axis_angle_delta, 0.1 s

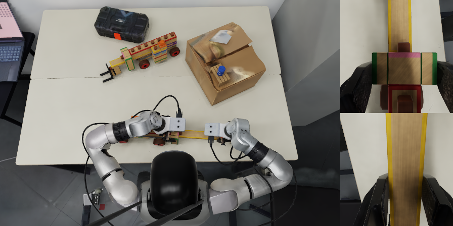R 231 -187 79, 4 23 -97, 100 -9 2, 31. L 244 -11 117, -6 -52 -85, -99 11 0, 63. Camera 14 3 1034, 32 0 -95, -2 -100 -1

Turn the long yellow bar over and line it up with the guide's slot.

right position: -0.2 0.1 0.1; rotation: 0.59 0.79 0.17 0.7; gripper: 0.0
left position: 0.1 0.2 -0.2; rotation: 0.56 -0.20 0.80 0.7; gripper: 2.3
